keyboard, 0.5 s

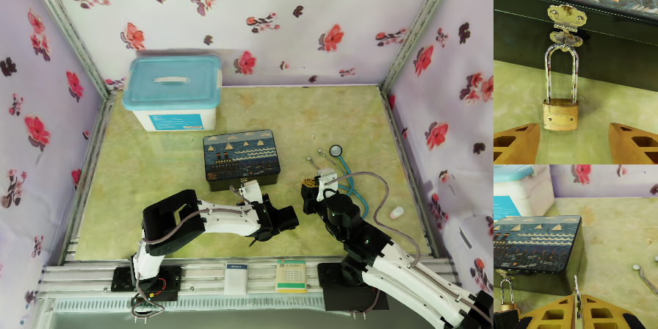R 174 793 388, -36 32 88, 93 11 34, 2. L 18 918 385, -14 64 76, 95 -12 28, 47. Camera 960, 0 87 49, 100 0 0

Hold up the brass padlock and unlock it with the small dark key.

R> x2 L> x1
